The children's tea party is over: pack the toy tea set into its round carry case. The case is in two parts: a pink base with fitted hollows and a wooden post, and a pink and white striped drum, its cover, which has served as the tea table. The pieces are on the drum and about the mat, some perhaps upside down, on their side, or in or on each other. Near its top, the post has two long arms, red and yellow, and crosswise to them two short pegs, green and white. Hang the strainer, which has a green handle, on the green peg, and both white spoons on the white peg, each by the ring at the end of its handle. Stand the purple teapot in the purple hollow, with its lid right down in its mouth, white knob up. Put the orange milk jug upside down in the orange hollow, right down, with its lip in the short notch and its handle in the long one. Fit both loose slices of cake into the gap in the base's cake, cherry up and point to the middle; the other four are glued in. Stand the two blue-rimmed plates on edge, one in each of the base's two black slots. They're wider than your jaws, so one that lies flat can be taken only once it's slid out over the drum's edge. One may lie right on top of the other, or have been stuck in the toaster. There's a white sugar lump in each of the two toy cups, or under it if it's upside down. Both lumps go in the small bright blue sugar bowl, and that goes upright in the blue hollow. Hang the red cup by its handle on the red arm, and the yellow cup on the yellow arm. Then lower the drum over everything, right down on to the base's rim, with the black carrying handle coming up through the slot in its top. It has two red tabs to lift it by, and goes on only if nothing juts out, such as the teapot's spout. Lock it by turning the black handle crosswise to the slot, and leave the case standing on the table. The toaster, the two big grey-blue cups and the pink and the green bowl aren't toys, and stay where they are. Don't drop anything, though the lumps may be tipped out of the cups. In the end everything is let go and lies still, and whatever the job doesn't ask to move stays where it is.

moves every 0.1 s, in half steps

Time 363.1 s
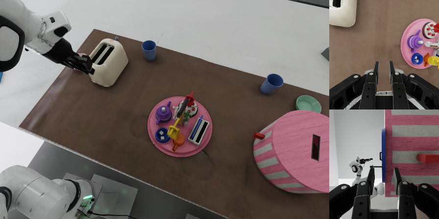C565 R691669265422500563500600500033e645617209 L434631352530594515592476471021e377584228

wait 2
R490498508
R482498516
R476498522
R472498526
R471498524
R470498523
R475498518
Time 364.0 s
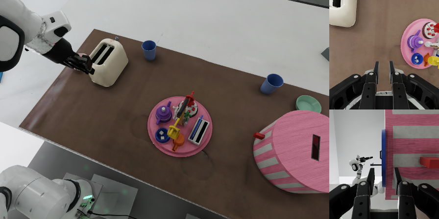C565 R688669267421500561500600500033e644617211 L434631352530594515592476471021e377584228

R474498517
R472496517
R472494517502506499500
R476494516502506499500
R479494513502506499500
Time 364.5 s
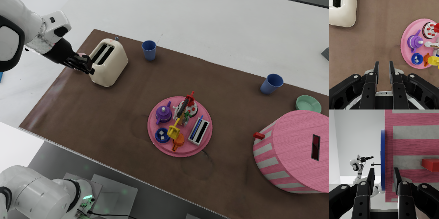C565 R687669269420499560499600500033e643617212 L434631352530594515592476471021e377584228

R482496509502506499500
R484496508501506497500
R486496508501506497500
R486496508501506497500
R485496506502506499500
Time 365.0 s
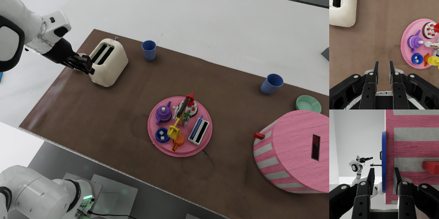C565 R686669270421500561500600500033e642615212 L434631352530594515592476471021e377584228

R486498501
R490502497
R495506498
R501506497
R502506499
